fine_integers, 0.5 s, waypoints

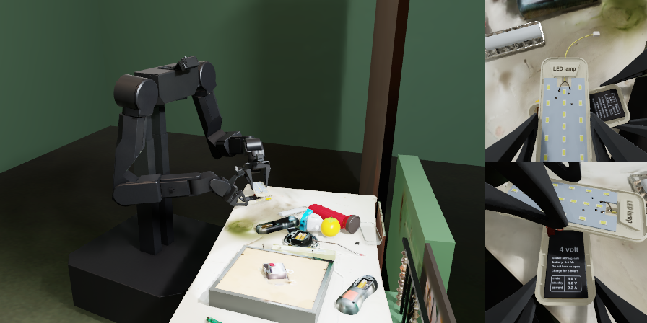R 427 20 16, 47 62 -64, 80 -60 0, 55. L 468 84 66, 41 -46 -79, -77 -64 -2, 55. Base. Camera 1229 -1481 803, -44 83 -34, 88 47 0
42661,2036,1650,-22746,-11361,-10773,5543,46808,8366,6562,24878,-11730,8753,5453,0,0,0

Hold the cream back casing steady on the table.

43307,2133,1650,-22741,-11380,-10816,4533,46576,7669,5289,24863,-11690,8698,4314,-10,-1,-1
